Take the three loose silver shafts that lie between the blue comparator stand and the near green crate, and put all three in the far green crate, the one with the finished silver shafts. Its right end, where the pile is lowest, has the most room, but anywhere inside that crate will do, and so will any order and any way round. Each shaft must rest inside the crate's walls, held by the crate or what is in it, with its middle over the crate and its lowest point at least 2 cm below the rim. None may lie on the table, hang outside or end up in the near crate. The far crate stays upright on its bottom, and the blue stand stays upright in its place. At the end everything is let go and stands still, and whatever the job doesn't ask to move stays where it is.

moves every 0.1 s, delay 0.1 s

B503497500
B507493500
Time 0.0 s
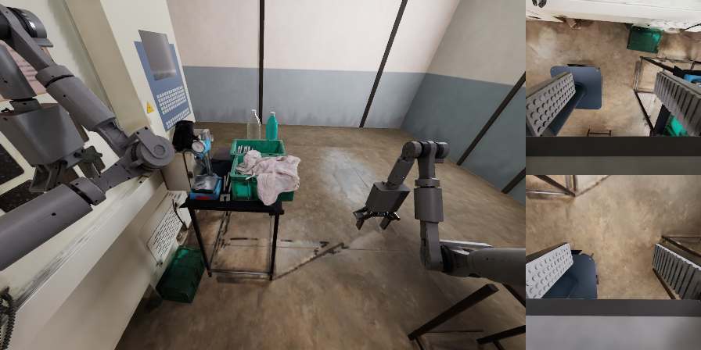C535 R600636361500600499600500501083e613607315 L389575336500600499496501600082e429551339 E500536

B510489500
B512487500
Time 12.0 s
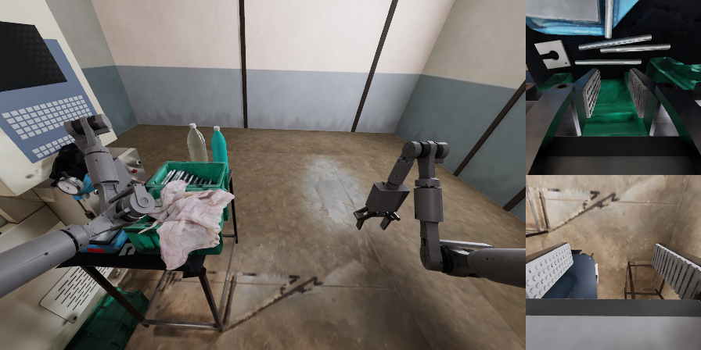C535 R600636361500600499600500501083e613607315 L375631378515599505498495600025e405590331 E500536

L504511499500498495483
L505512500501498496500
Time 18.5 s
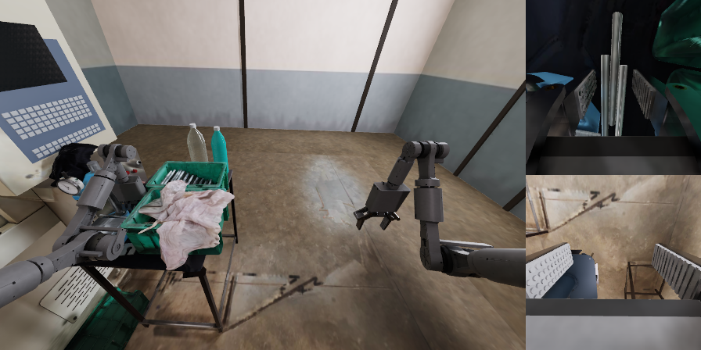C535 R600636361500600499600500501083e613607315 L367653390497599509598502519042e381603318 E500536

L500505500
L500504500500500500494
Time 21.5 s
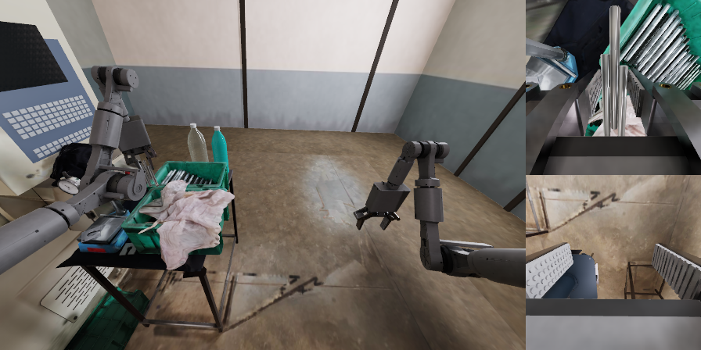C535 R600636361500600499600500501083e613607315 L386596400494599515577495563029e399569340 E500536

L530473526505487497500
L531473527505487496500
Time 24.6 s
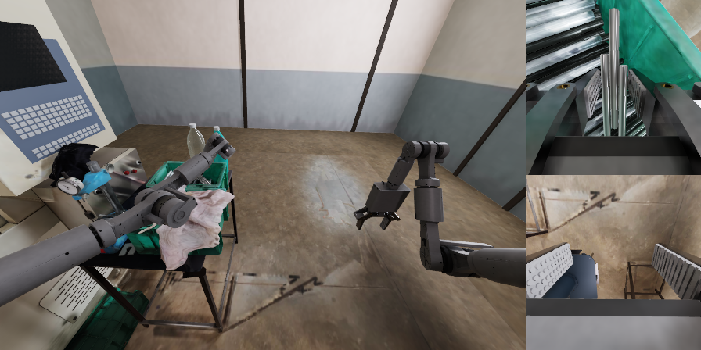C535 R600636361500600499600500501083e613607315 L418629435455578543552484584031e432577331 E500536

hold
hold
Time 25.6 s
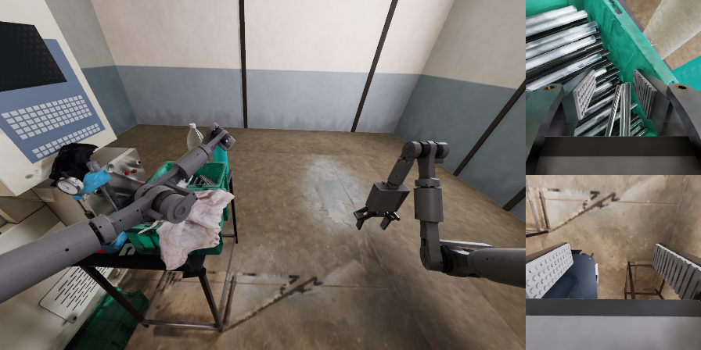C535 R600636361500600499600500501083e613607315 L418620434455578543552484584043e433574332 E500536

L501460501500500500538
L501460501500500500538
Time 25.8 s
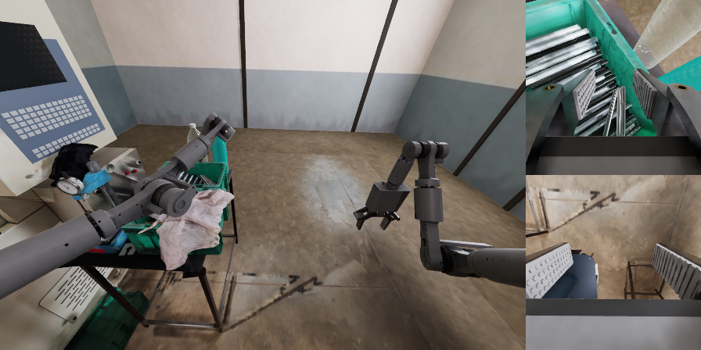C535 R600636361500600499600500501083e613607315 L418610435455578543552484584048e433569333 E500536

L500477502500500500528
L500494502501500500509
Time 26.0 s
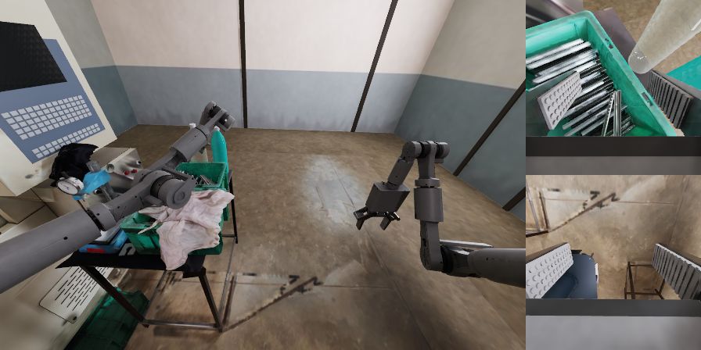C535 R600636361500600499600500501083e613607315 L418602435455578544552484584076e434564334 E500536

hold
hold
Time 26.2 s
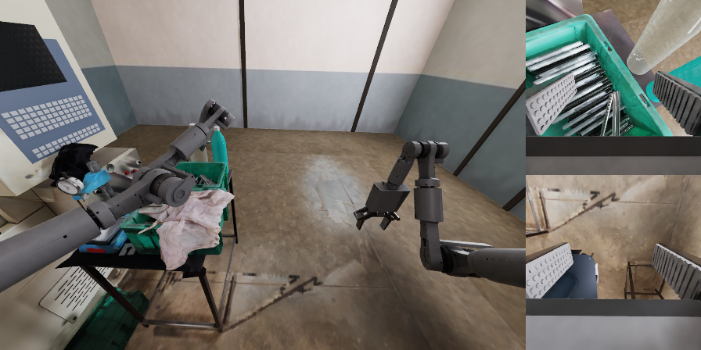C535 R600636361500600499600500501083e613607315 L418601435455578544552483584080e434563335 E500536

hold
hold
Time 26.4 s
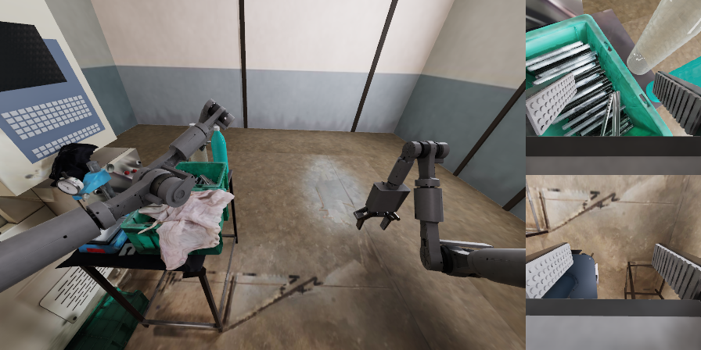C535 R600636361500600499600500501083e613607315 L417602435455578544552483584080e434564335 E500536

hold
hold
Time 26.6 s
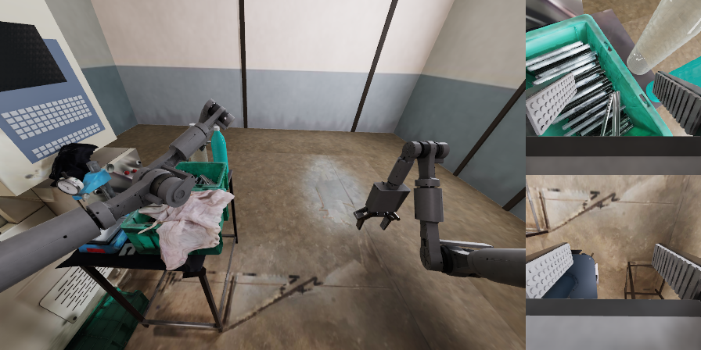C535 R600636361500600499600500501083e613607315 L417602435455578544552483584080e434564335 E500536

hold
hold
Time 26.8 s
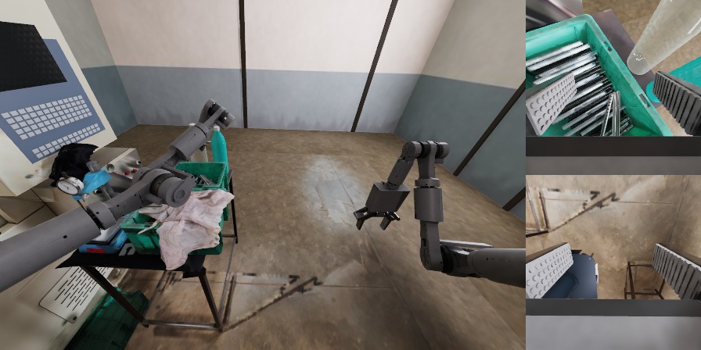C535 R600636361500600499600500501083e613607315 L417602435455578544552483584080e434564335 E500536

hold
hold
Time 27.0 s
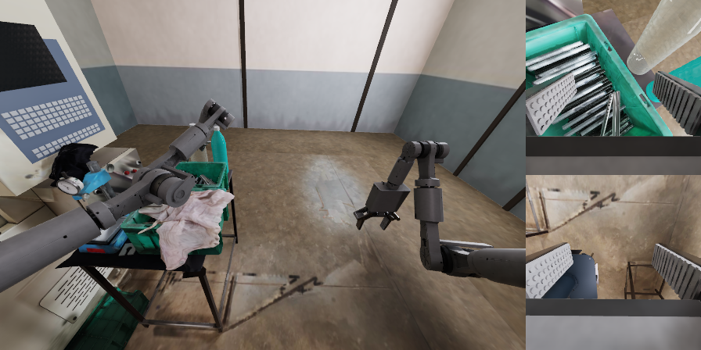C535 R600636361500600499600500501083e613607315 L417602435455578544552483584080e434564335 E500536

hold
hold
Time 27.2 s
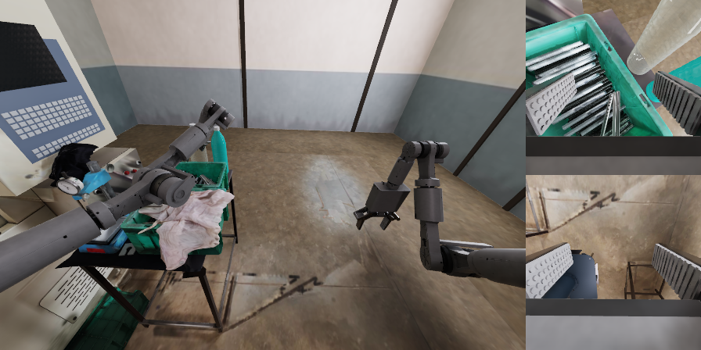C535 R600636361500600499600500501083e613607315 L417602435455578544552483584080e434564335 E500536

hold
hold
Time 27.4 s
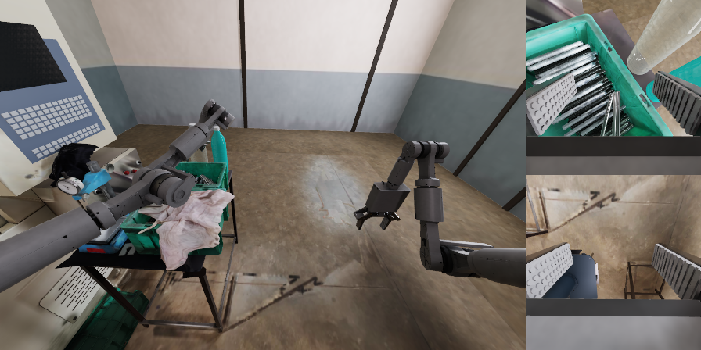C535 R600636361500600499600500501083e613607315 L417602435455578544552483584080e434564335 E500536

done
